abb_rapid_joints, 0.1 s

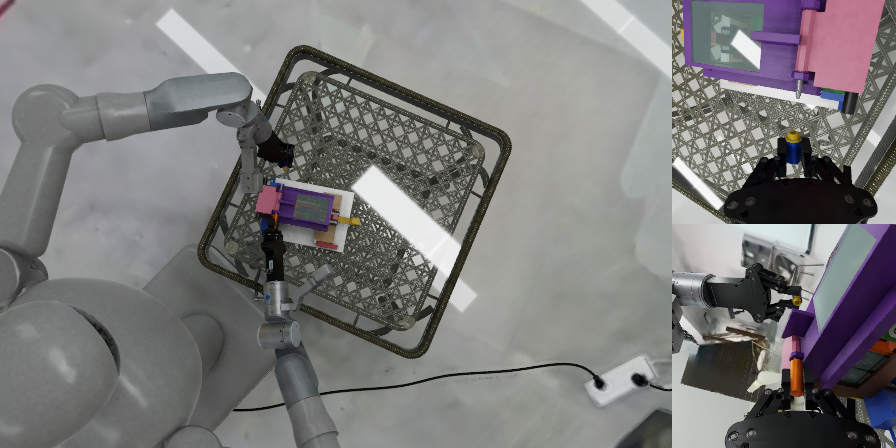R joints 43 50 -96 -107 127 -25 17, 404 9 141, 65 75 -8, 18 -26 -95, 11. L joints -93 26 113 -62 -22 -25 -59, 526 95 143, 2 -42 -91, -62 71 -33, 14. Camera 414 -191 1491, 7 7 -99, 71 -70 0
T_ROB_R: MoveAbsJ [42.7,50.2,-95.6,-106.9,126.9,-25.4,17.1], vmax, fine, tool0;
T_ROB_R: g_MoveTo 11.2;
T_ROB_L: MoveAbsJ [-93.4,26.1,112.7,-61.9,-21.6,-25.2,-59.0], vmax, fine, tool0;
T_ROB_L: g_MoveTo 13.9;

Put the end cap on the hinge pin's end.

T_ROB_R: g_MoveTo 0.0;
T_ROB_L: MoveAbsJ [-94.2,25.9,112.8,-63.4,-20.1,-27.1,-58.9], vmax, fine, tool0;
T_ROB_L: g_MoveTo 0.0;
